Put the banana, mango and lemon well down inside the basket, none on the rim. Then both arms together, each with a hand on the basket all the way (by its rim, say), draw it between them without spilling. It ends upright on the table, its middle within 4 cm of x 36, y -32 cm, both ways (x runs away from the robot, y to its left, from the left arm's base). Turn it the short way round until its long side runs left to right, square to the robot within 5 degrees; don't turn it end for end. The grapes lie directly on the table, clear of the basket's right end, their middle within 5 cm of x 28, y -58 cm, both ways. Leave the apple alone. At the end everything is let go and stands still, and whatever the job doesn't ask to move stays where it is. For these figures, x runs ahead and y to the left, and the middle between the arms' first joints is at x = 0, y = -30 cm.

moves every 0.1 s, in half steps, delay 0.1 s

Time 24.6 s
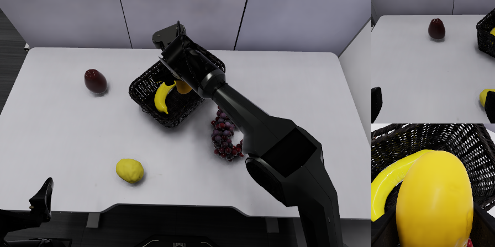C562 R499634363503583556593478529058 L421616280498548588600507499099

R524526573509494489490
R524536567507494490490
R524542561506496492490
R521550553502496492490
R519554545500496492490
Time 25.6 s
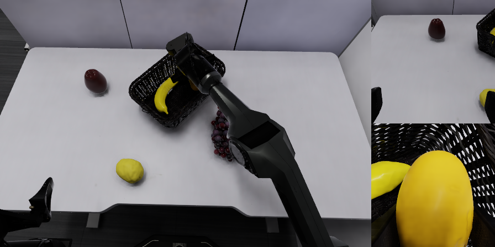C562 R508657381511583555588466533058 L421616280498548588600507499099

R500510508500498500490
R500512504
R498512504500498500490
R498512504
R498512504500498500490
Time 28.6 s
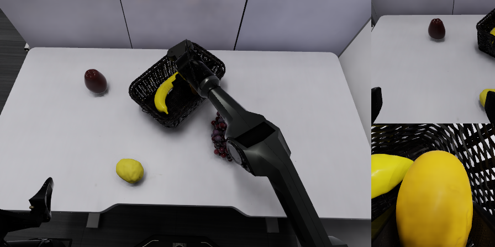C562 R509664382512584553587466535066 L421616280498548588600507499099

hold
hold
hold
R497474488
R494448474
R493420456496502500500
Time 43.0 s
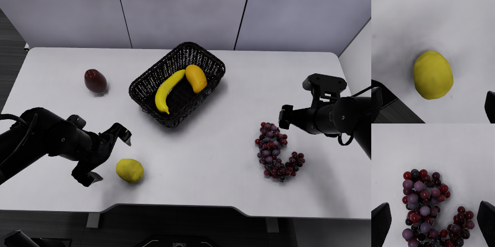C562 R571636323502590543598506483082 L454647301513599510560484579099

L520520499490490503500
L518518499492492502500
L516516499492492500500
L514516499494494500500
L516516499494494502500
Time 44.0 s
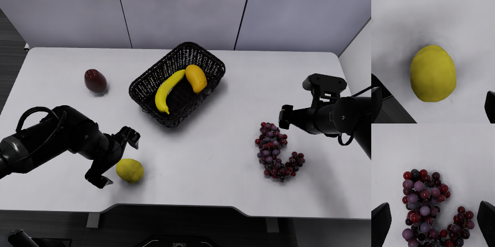C562 R571636323502590543598506483082 L458652300510599503553492585099

L506502500
L506502500
L504502500
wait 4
L502522502498500500500
L504544502496500498500
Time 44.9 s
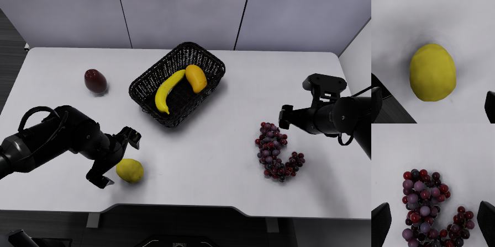C562 R571636323502590543598506483082 L458653300510599502553493585099

L504556502
L502556498
L498548498
L496532498
L496526496
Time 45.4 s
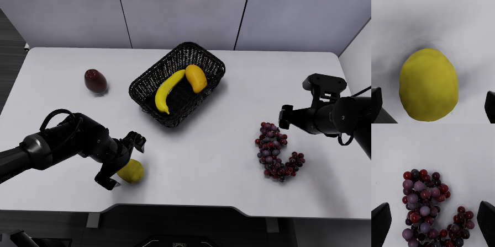C562 R571636323502590543598506483082 L460662301512599501552493585099

L496526494
L494526494
L494524494
L496524494
L496524492
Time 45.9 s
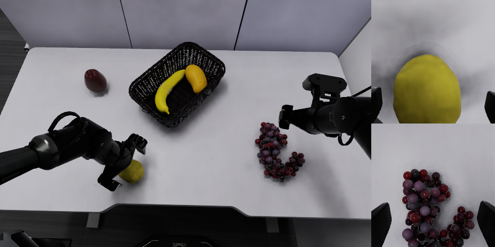C562 R571636323502590543598506483082 L461666302512599502551493585099

L496522492
L496516492
L494510492
L494506492
L493506490
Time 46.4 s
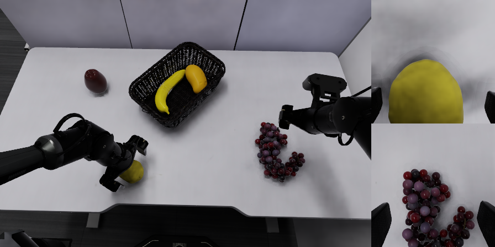C562 R571636323502590543598506483082 L461668302512599502551492586099

L493506490
L493506490
L496504494
L498502496
hold
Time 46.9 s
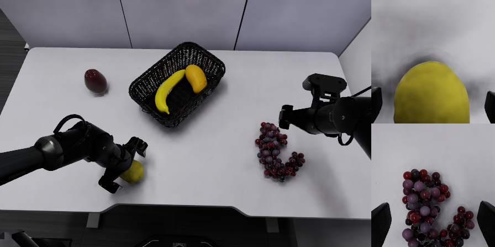C562 R571636323502590543598506483082 L460669301511599501552493585099

hold
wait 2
L500500500500500500460
L500500500500500500460
L500500500500500500460
L500500500500500500460
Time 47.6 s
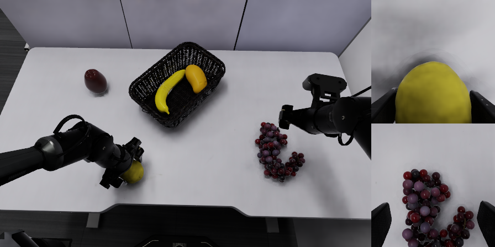C562 R571636323502590543598506483082 L460669301511599501552494585063

L500500500500500500460
L500500500500500500460
L500500500500500500460
L500500500500500500460
L503470510502500498490
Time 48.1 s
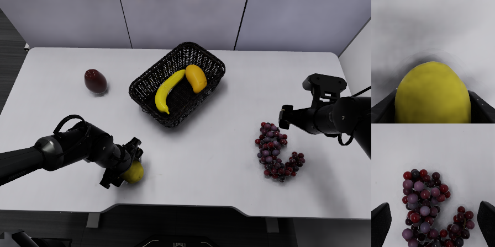C562 R571636323502590543598506483082 L460669301511599501552494585059

L507440520506500494490
L516408539510500491490
L521390551512500491490
L523398555512500493490
L521412551510500493490
L521426553510500495490
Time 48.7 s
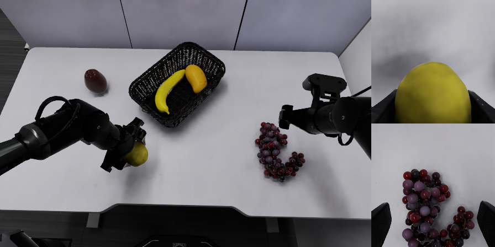C562 R571636323502590543598506483082 L465653309517598507552485584059

L521434557508498498490
L524444561508498498490
L524452563506498498490
L524460567506500500490
L526464571506500500490
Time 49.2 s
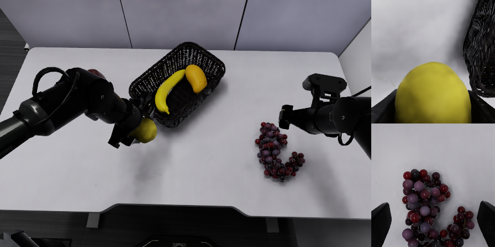C562 R571636323502590543598506483082 L472641321521597513551478583059

L528472572506500500490
L528478572506500502490
L528488574506498502490
L528494574506498502490
L528504574
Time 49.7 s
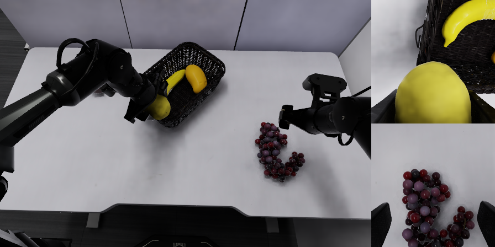C562 R571636323502590543598506483082 L481637336523596517551473582059

L528510574504498502490
L526520571
L526526569504498502490
L524536565
L522540563
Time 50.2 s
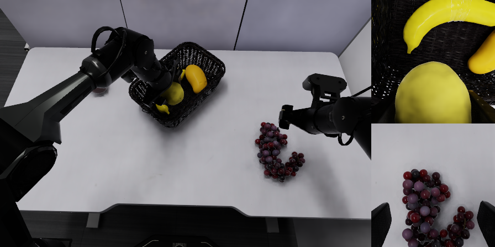C562 R571636323502590543598506483082 L489643350524595518551472581059

L519546559
L517550555502498504490
L513552547
L510546539502498504490
L506536534
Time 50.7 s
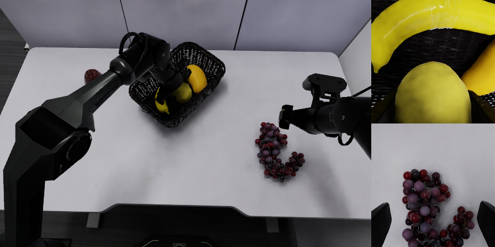C562 R571636323502590543598506483082 L494656359522596517552474582059

L502516526
L499510522504498502490
L499508520
L499510520
L497510518502498502490
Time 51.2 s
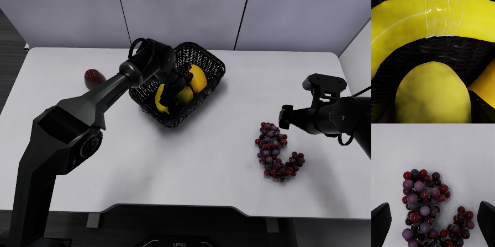C562 R571636323502590543598506483082 L496662361521597516552475582059

L499508518
L499506516
L497506512
L497504514
L497498514
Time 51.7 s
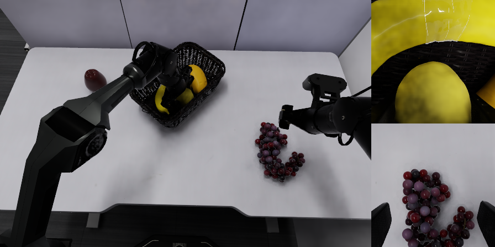C562 R571636323502590543598506483082 L496666362520597515552477582059

L497494512
L497492512
L495492512
L495492510
L495492510
L495492510
L496494508
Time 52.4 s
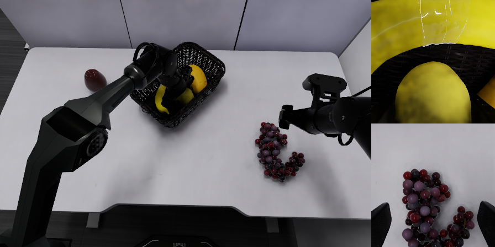C562 R571636323502590543598506483082 L496667362520597516552476582059

L498494506
L500494504
L500496502
hold
hold
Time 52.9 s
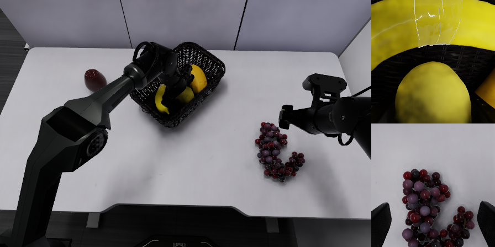C562 R571636323502590543598506483082 L496666363520596517552475581059

hold
R500500500500500500491 L498500498498500500516
R500500500500500500491 L498502498498500502516
R500500500500500500482 L498502498498500502513
R500500500500500500482 L498504496
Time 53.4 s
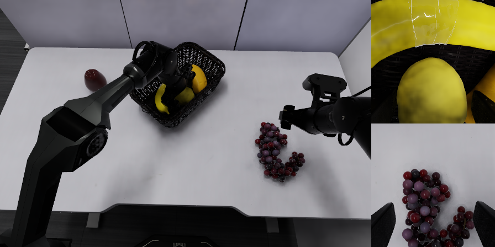C562 R571636323502590543598506483070 L496665364521596518552474581073

R500500500500500500485 L498506494
R500500500500500500493 L500506496
L500504498
hold
hold
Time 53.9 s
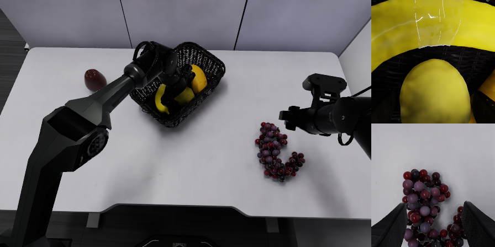C562 R571636323502590543598506483052 L496666363520597516552476582074

hold
R491492525500496502500 L496472498502500498500
R483484551498494504500 L492446494
R474480572498494506500 L487424491506500496500
R466484576496494508500 L483410489508502496500
R460490574494492508500 L475412487510502495500
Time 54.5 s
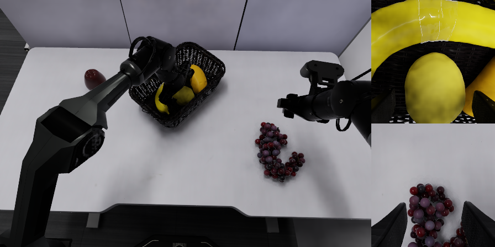C562 R569633331500589545599507486052 L495659362520596517552474582074

R458494573492492508500 L467420484508502496500
R456496571492492508500 L455434479508506498500
R456498569493492510500 L449440477508508500500
R452502569495490510500 L442452475508510500500
R450506569495490510500 L440460475508510500500
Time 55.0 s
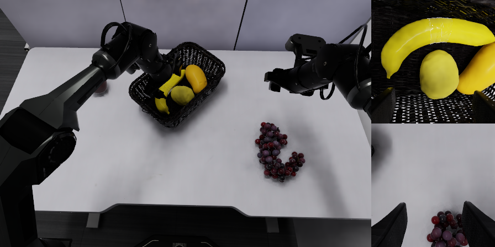C562 R562631348493590543599511491052 L486645359521595521553471579074

R448510567494490508500 L438472474508510502500
R446512565492490508500 L438482470508510502500
R443516561493488510500 L440490465506510502500
R441518560493488510500 L440496463506512502500
R437524556493486510500 L442504461506512502500
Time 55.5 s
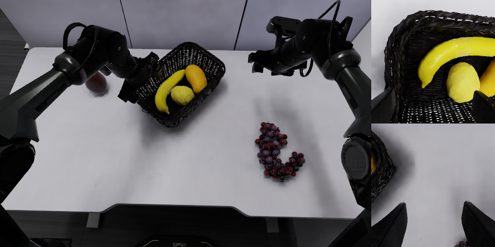C562 R553632363486590541599517498052 L471642352519596522559471576074

R435526552493486510500 L444508461506510502500
R436528544495486510500 L467502476506508500500
R444528535494488508500 L487496491504504498500
R451524527494490506500 L502492500504502496500
R467516516494492504500 L506492502504502496500
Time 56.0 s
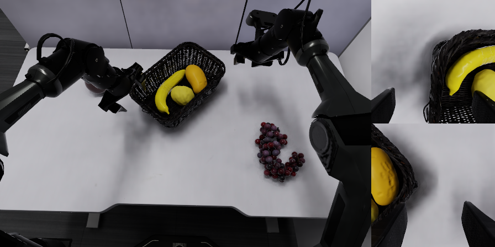C562 R542637374478590538597522505052 L462643346517596521563473573074

R471514510494494504500 L508492500504502496500
R472514508496494506500 L508492500504502496500
R472516506496494506500 L506494502
R472516506496494504500 L504496502
R474512506496494504500
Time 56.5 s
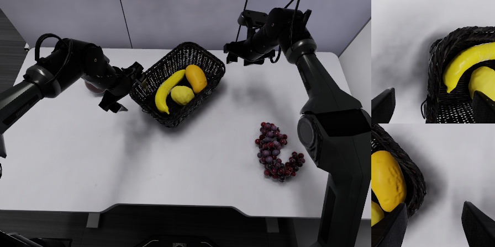C562 R538640377475590536597524508052 L462642346519596523563471572074

R476512503496494504500
R478512503496494504500
R478512503496496504500
R482508499496496502500
R486506497
